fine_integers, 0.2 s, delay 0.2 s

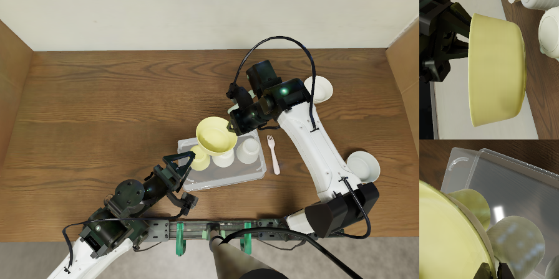R 291 -52 251, 1 51 -86, 45 -77 -45, 4. L 179 68 286, 65 -71 -25, -17 18 -97, 87. Camera 33 15 910, 32 0 -95, -1 -100 0
29059,-5174,25106,-25523,-5997,-1725,432,17900,6773,28645,-7917,20370,-15769,8742

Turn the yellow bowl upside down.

29022,-5130,25290,-25458,-6040,-1723,0,17893,6762,28664,-7915,20366,-15776,8702
